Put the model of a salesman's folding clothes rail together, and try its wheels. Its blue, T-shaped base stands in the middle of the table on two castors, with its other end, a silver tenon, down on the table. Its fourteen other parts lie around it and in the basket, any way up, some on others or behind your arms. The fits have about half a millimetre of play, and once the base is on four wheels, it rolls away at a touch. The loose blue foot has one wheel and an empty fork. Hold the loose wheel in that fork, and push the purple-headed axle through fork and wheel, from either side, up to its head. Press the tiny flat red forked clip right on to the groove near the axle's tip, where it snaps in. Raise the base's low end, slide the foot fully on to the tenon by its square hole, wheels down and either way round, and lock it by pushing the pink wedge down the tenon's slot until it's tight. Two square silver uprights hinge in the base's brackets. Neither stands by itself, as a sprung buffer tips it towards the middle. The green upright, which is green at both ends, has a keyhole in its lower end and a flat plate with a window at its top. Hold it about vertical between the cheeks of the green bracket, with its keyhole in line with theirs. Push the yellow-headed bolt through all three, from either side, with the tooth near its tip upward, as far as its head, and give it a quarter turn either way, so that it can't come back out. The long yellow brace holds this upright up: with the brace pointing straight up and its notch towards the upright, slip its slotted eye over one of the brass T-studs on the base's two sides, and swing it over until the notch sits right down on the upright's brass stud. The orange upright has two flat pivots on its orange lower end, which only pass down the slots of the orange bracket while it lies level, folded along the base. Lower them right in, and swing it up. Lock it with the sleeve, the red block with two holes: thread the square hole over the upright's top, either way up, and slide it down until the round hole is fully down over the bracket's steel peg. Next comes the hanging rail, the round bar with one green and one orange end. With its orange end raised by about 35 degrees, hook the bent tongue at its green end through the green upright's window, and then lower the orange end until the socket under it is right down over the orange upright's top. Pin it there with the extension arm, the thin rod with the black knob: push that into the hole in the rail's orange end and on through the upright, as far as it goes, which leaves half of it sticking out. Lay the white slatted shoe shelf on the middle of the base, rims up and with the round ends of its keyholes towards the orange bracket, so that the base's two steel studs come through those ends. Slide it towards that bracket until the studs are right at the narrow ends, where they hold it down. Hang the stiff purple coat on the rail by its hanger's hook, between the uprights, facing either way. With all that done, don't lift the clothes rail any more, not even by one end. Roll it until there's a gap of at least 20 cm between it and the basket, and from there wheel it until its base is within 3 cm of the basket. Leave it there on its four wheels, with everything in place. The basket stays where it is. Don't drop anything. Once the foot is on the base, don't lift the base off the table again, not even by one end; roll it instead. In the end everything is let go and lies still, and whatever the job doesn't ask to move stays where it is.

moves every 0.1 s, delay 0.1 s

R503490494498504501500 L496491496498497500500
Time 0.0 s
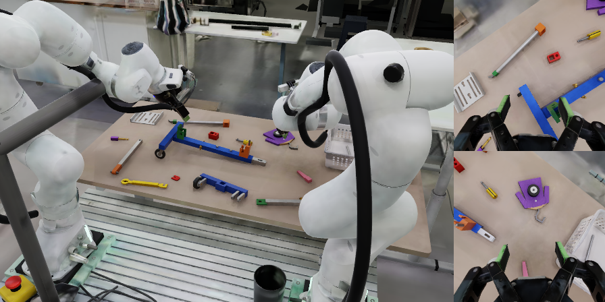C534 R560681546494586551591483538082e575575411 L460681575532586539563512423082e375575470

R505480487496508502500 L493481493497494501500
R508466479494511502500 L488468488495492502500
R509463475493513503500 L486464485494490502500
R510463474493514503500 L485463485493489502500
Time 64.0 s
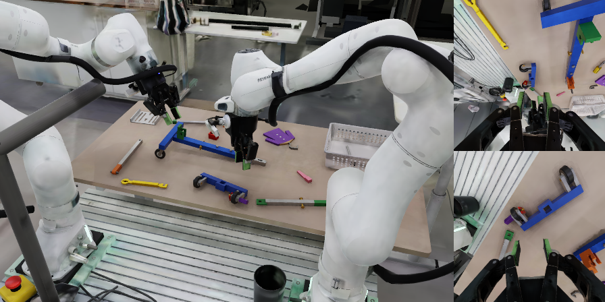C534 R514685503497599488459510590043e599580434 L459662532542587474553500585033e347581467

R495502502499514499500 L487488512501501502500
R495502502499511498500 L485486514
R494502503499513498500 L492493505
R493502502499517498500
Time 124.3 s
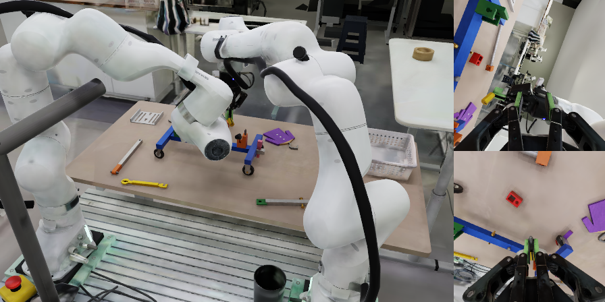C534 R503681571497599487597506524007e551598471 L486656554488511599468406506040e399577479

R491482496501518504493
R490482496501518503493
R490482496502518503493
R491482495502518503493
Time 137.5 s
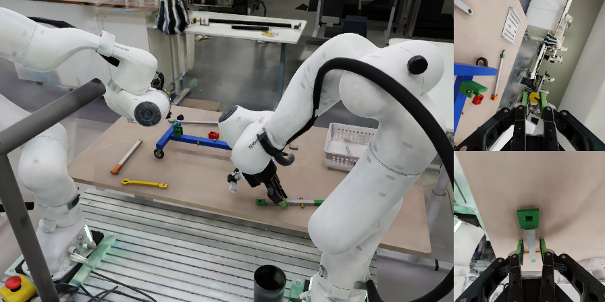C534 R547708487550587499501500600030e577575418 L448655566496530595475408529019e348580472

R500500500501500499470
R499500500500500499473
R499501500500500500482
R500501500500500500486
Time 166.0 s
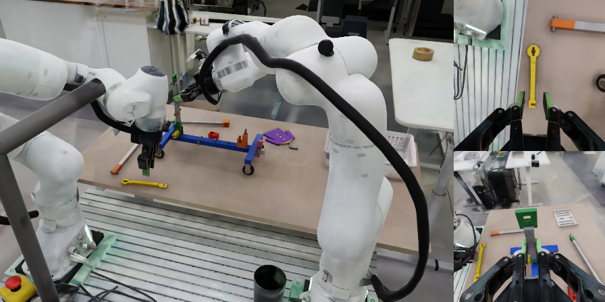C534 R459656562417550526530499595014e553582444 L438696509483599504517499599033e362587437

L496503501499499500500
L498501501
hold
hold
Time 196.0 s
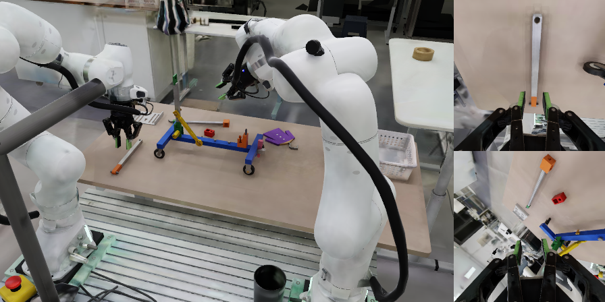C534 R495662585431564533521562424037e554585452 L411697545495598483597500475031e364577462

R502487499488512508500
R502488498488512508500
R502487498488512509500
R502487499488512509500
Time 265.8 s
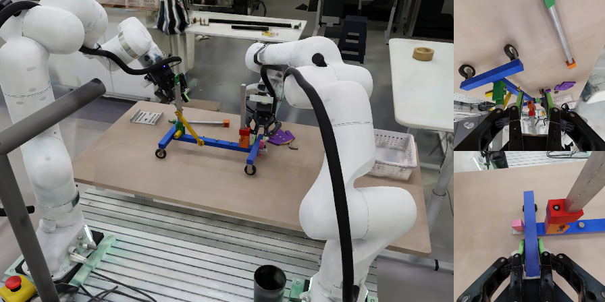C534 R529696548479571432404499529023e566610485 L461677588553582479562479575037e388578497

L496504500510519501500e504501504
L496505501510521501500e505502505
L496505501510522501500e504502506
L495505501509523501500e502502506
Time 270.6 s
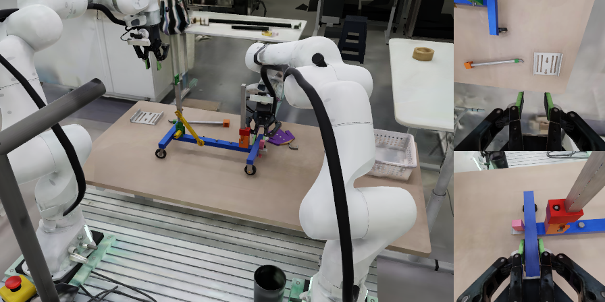C534 R529696548479571432404499529023e566610485 L431653619500600500402500521037e370585515

hold
hold
hold
hold
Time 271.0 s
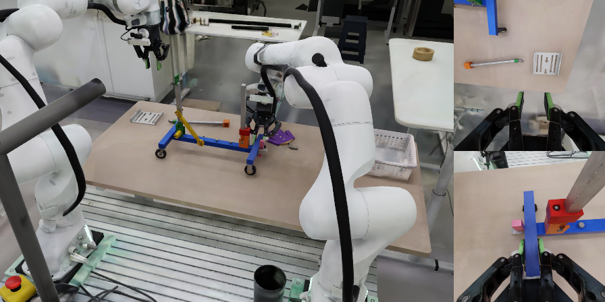C534 R529696548479571432404499529023e566610485 L430653619500600500402500521037e370585515

hold
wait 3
L500512500500500500484
L500524500500500500484
L500533501500500499486e483510512
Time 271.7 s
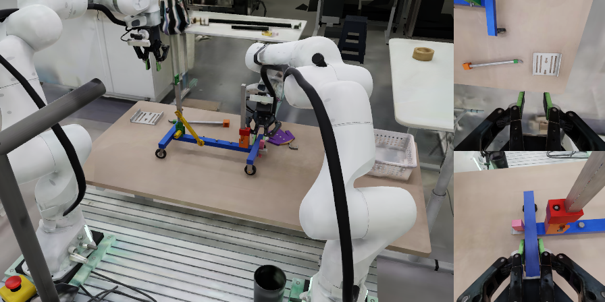C534 R529696548479571432404499529023e566610485 L430656619499600500402499522029e369586516

L500532502e479513515
L500529502
L500530501
L501529500
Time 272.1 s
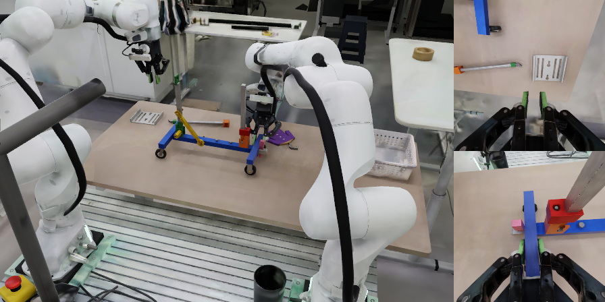C534 R529696548479571432404499529023e566610485 L430669619501600499402501522020e362590521

L501530501e487513513
L501532501e483517517
L501532502
L499518501
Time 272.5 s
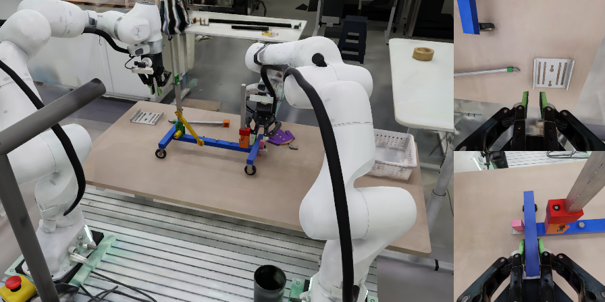C534 R529696548479571432404499529023e566610485 L430682619500600499402501521020e358594525

L501513500
L501515500e495508508
L500521501e491512510
L501515502
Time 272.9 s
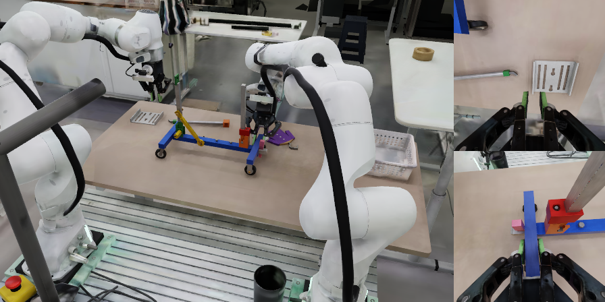C534 R529696548479571432404499529023e566610485 L430688619500600500402500522020e357596527

L500509501
L500507500
L500510500
L500510501e495508506
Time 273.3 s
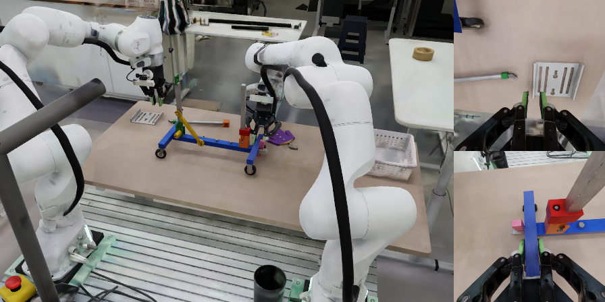C534 R529696548479571432404499529023e566610485 L430692619500600500402500521020e354599530

L501508500e493509506
L500508500
L498507500
L499504500
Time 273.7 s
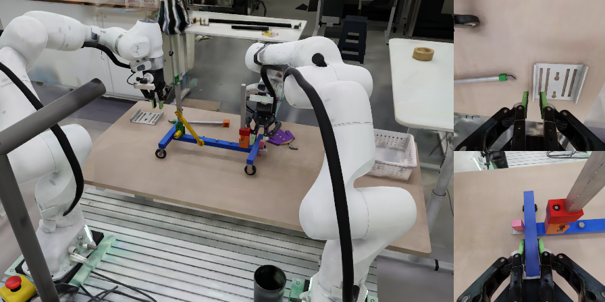C534 R529696548479571432404499529023e566610485 L430696619500600500402500521020e353602531

L501503500
L500502500
hold
hold
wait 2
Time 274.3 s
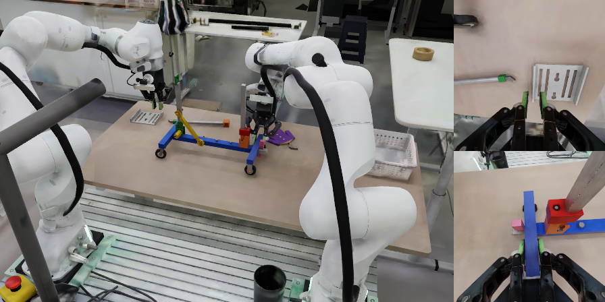C534 R529696548479571432404499529023e566610485 L430696619500600500402500521020e353602531

hold
hold
hold
hold
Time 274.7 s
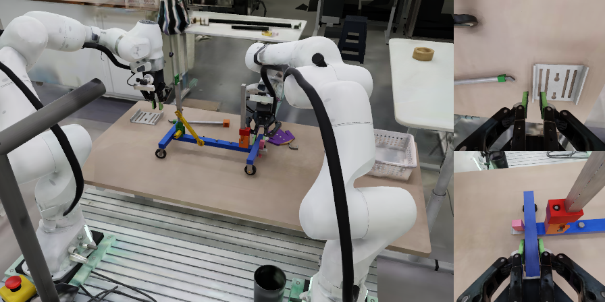C534 R529696548479571432404499529023e566610485 L430696619500600500402500521020e353602532

hold
L500510500
L501518500
L501516501
L501511501
L499509502
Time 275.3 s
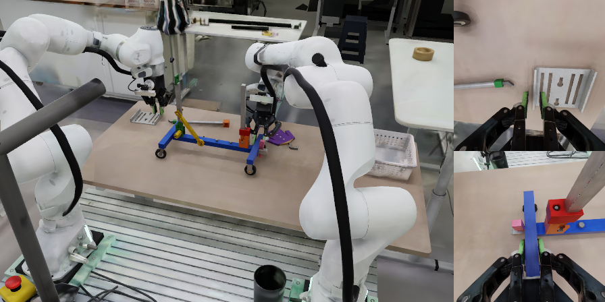C534 R529696548479571432404499529023e566610485 L430702619500600500402500522020e353604533

L501511501
L502511500
L501506500
L500505501e495507504
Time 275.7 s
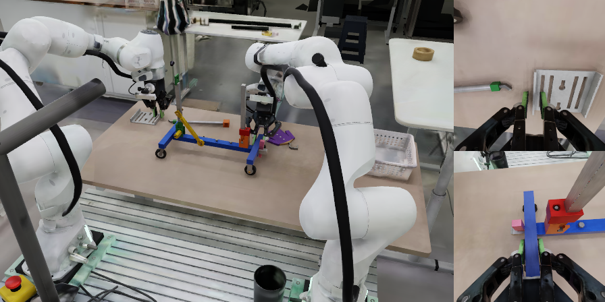C534 R529696548479571432404499529023e566610485 L430706619500600500402500521020e353605534

L500506501e495509505
L500508500
L500506500
L500502500
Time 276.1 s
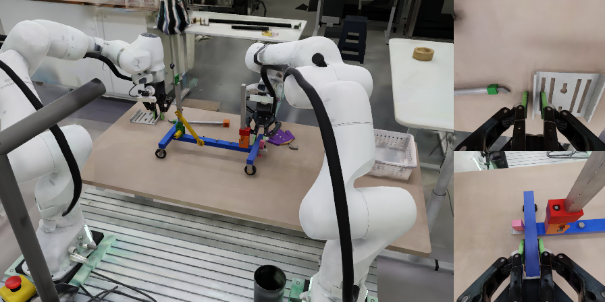C534 R529696548479571432404499529023e566610485 L430708619500600500402500521020e352607536

hold
hold
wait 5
L500501500500501500481
L500501500500501500481
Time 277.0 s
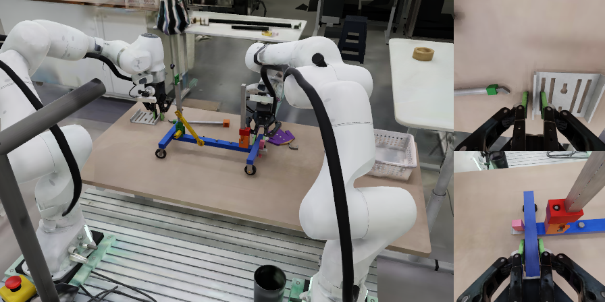C534 R529696548479571432404499529023e566610485 L430709620500600500402500522018e352607536

L500501499500500500484
L501501499500500500493
hold
hold
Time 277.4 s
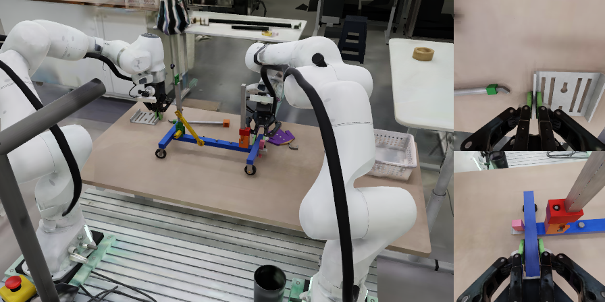C534 R529696548479571432404499529023e566610485 L430709620500600501402500522004e352607535

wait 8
L500489499
L500476499
L503456494499493502496
L505446489499488503496
L510442484500485504496
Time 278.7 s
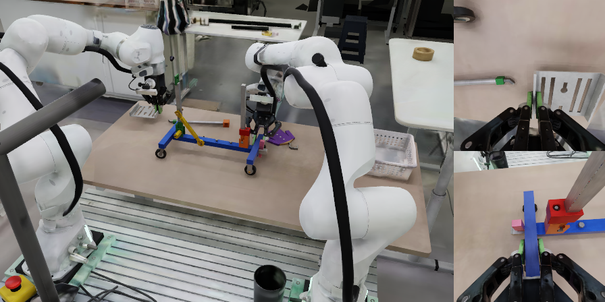C534 R529696548479571432404499529023e566610485 L431698619499600500401499515004e353603532

L510444484500484504496
L508445484499483504496
L509444484499483503496
L510444483499484504496
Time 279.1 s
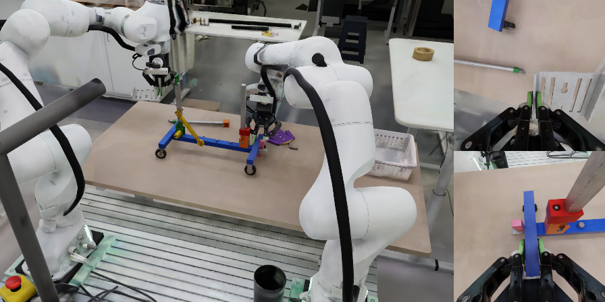C534 R529696548479571432404499529023e566610485 L436675613494600500401494490004e360593524

L510444483500484504496
L511444484499483504496
L511444484499483503496
L511444484499484503496
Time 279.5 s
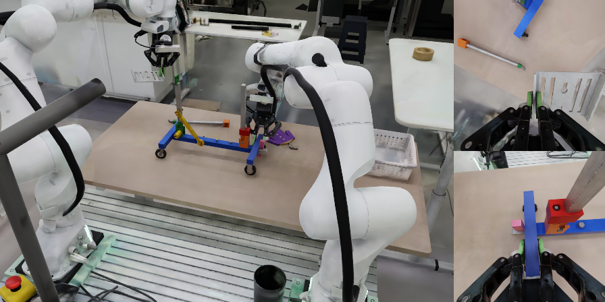C534 R529696548479571432404499529023e566610485 L440652606489599498407489465004e369587518

L512444483500484504496
L512444482499484504496
L513443483499484503496
L511450485499482503496
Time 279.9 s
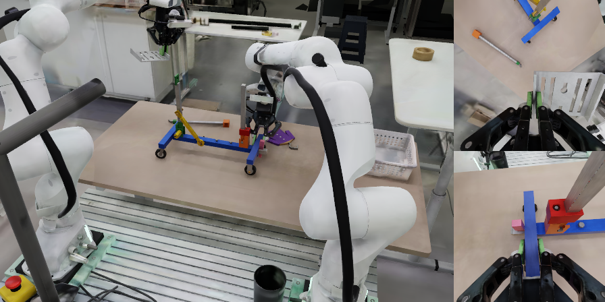C534 R529696548479571432404499529023e566610485 L445629600484599495419484443004e380586517

L510457485500482504496
L510471487502482504496
L508478489503482503496
L506487491503482503496
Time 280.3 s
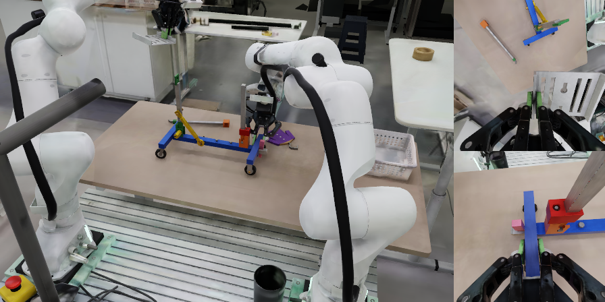C534 R529696548479571432404499529023e566610485 L449614595481598492439482423004e390589521

L506491491503482504496
L507496490504482504496
L506497490504482503496
L505496490504483503496
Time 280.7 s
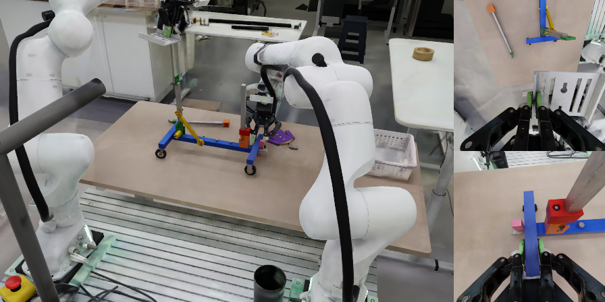C534 R529696548479571432404499529023e566610485 L451612592478597492465484408004e395590521

L507497489504483502496
L509497487505482502496
L508497487505482502496
L508497486505482501496
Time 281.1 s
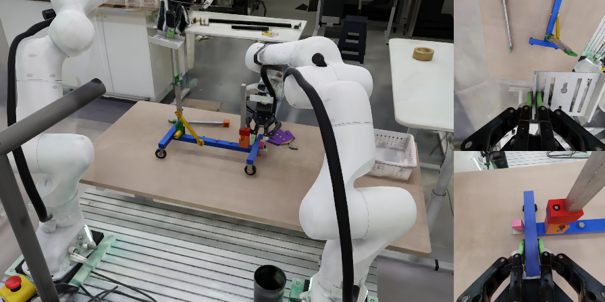C534 R529696548479571432404499529023e566610485 L454612589476597492492490401004e396589519

L509498486505482501496
L509497486506483501496
L509497485506483501496
L510498485506482501496
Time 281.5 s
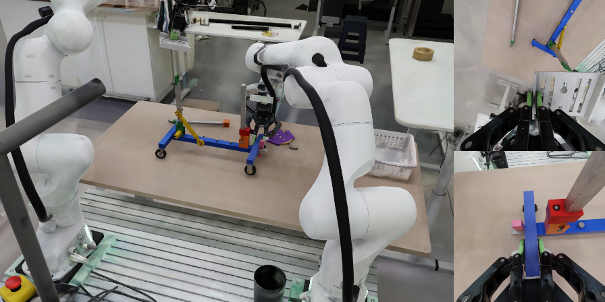C534 R529696548479571432404499529023e566610485 L457612584475597494520499402004e396587515

L509498485505482500496
L509498487505484500496
L508498488504487500496
L507498490503490501496
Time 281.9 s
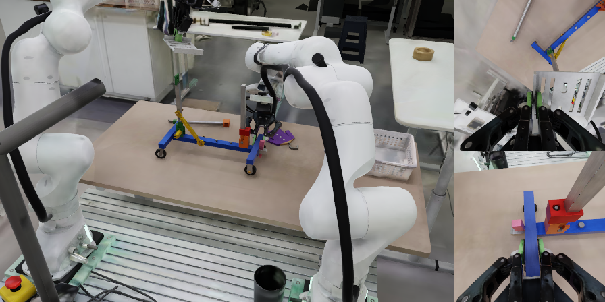C534 R529696548479571432404499529023e566610485 L461612580476597495544507411004e396585512

L504498493501495500496
L503497494502495500496
L503497493502492500496
L505497490503492500496
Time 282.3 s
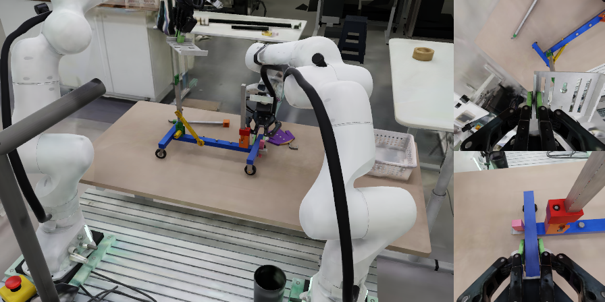C534 R529696548479571432404499529023e566610485 L462612578475597496554510417004e397584510

L506498491503492500496
L504497493502495500496
L502498495
L500498497
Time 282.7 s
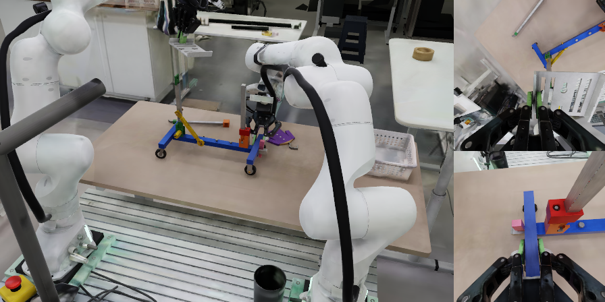C534 R529696548479571432404499529023e566610485 L464612576475597497562514423004e397584509

L500497497
L500497497
L500497497
L500498498
hold
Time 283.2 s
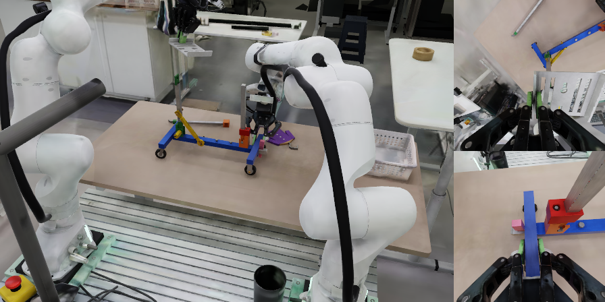C534 R529696548479571432404499529023e566610485 L464612575475597497562513423004e397584509

hold
L504500494502492500496
L508500490505484501496
L510500488506482501496
L509500489506482501496
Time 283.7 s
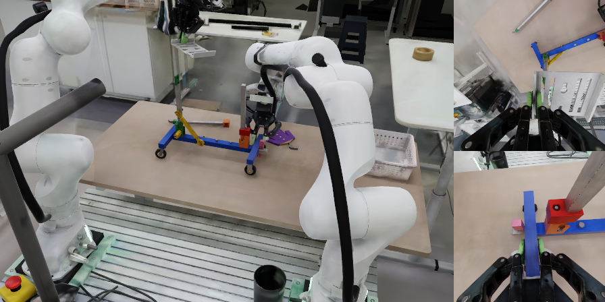C534 R529696548479571432404499529023e566610485 L466611572475597497573517433004e398583507

L507501492505481500496
L507501492505482499496
L508501492506482499496
L506501492506481499496
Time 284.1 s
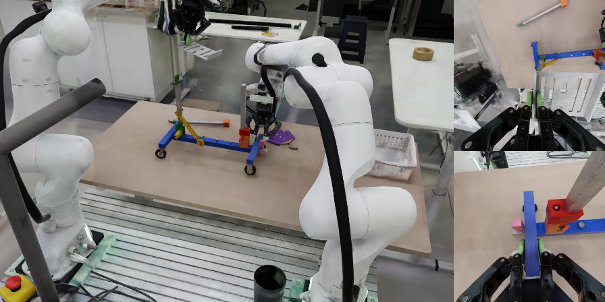C534 R529696548479571432404499529023e566610485 L469611569476597498588521458004e398582505

L506501492506482499496
L506502494505482498496
L506504494505482498496
L506506493505481498496
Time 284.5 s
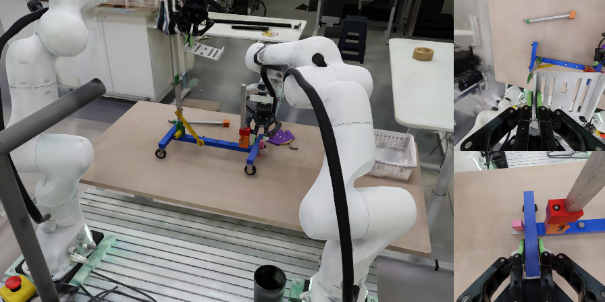C534 R529696548479571432404499529023e566610485 L471611565477597500596522485004e398581501

L506511493505481498496
L507514491504482498496
L508522490504482497496
L509527490503481497496
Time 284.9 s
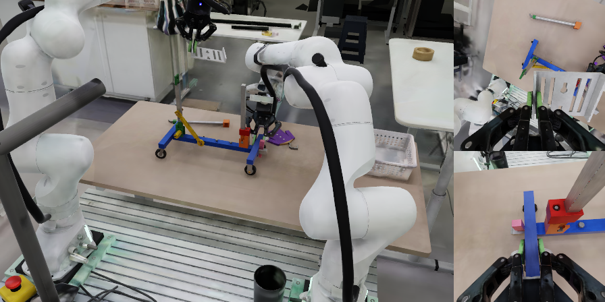C534 R529696548479571432404499529023e566610485 L474616562480598500597520514004e397579494

L508532489503483497496
L509532489502485497496
L509533490502485497496
L509533490502485498496
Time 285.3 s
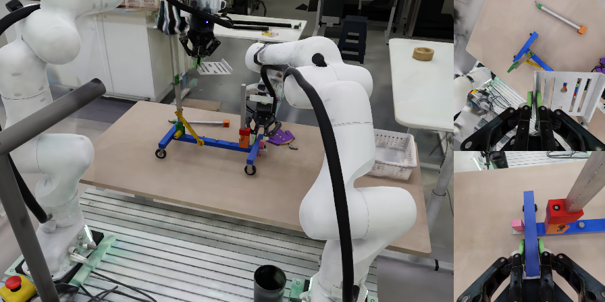C534 R529696548479571432404499529023e566610485 L478628557484599499591515539004e396577485

L509533490502485497496
L509533489502486497496
L508533489502486497496
L508533490501485498496
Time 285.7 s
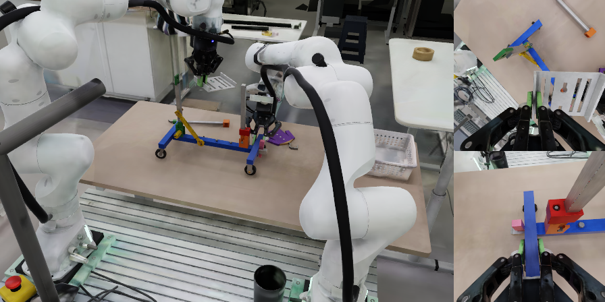C534 R529696548479571432404499529023e566610485 L482642552488599498581511558004e396576479

L509533491501485497496
L509533491502486497496
L509532489503486497496
L508532488502485498496
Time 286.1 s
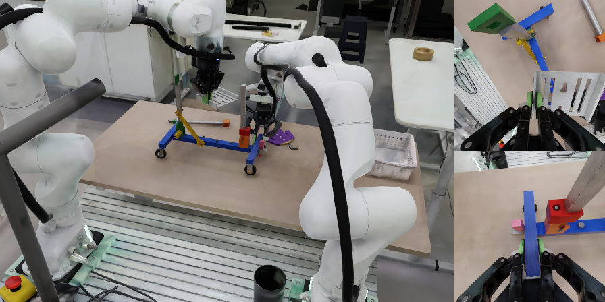C534 R529696548479571432404499529023e566610485 L485655548493600497566507575004e397577475

L509533490501485498496
L509533491501486497496
L510533490502486497496
L508532490502486498496
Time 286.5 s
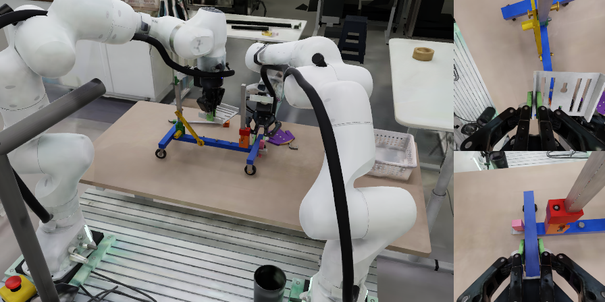C534 R529696548479571432404499529023e566610485 L489669543497600498548504588004e398577473

L505519495502492499496
L505516497501494498496
L505516497501493498496
L505521494501493499496
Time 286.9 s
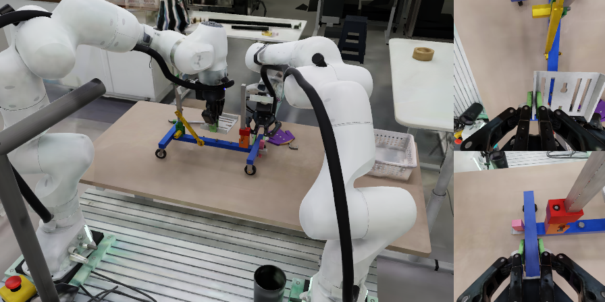C534 R529696548479571432404499529023e566610485 L491677540499600499536501593004e399577472

L504515496501495499496
L502510500
L500510501
L500511501
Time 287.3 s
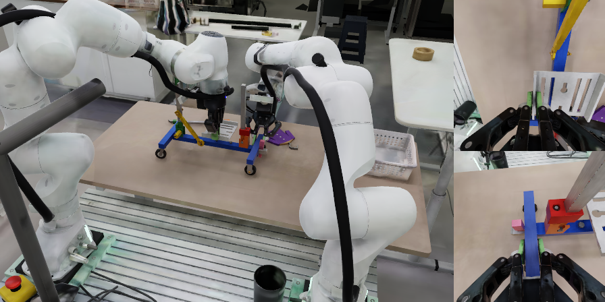C534 R529696548479571432404499529023e566610485 L492683539500600500530500595004e399577473

L501509501
L501508501
L501508501
L500507501
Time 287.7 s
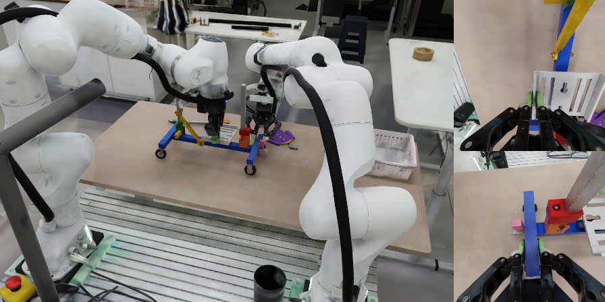C534 R529696548479571432404499529023e566610485 L492686539500600500530500595004e399577476

L501504501
hold
hold
hold
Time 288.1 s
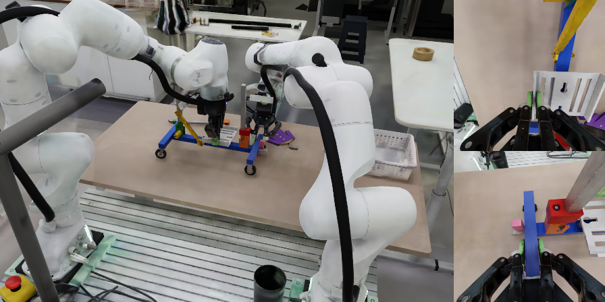C534 R529696548479571432404499529023e566610485 L492687539500600500530500595004e399577477

hold
hold
hold
hold
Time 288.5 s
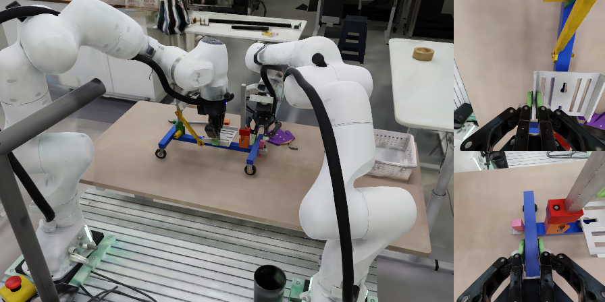C534 R529696548479571432404499529023e566610485 L492688539500600500530500595004e399577478

hold
L500503500
L500505500500499500496
L499506500
L499506500
L500506500
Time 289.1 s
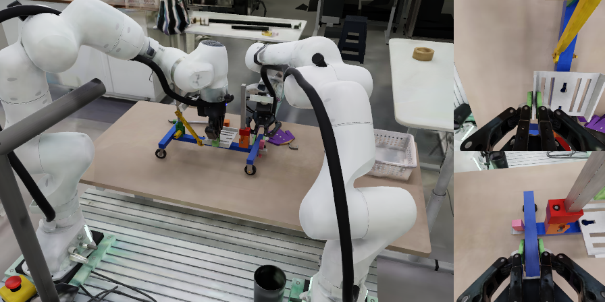C534 R529696548479571432404499529023e566610485 L492689539500600500530500596004e399577479

L500506500
L500506500
L499505500
L500506499
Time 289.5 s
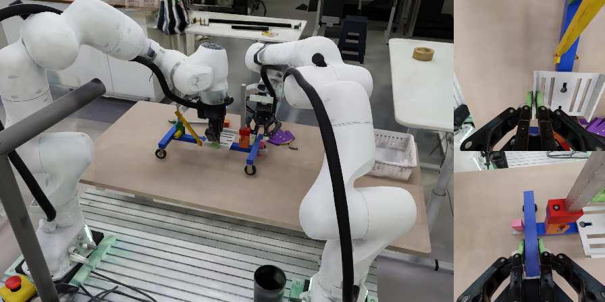C534 R529696548479571432404499529023e566610485 L492691539500600500530500596004e399577481

L500506500
L500504500
hold
hold
